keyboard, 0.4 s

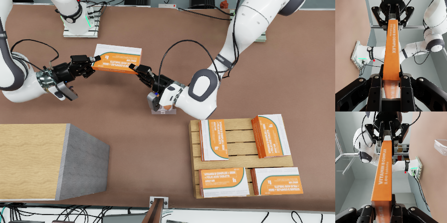R -274 703 450, 91 0 42, -1 100 1, 25. L -134 706 415, -84 1 54, -1 -100 0, 25. Camera 1040, 0 95 32, 100 0 0

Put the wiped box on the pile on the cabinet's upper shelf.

R> d1 f1 x25 L> a1 f1 s2 q1 z12
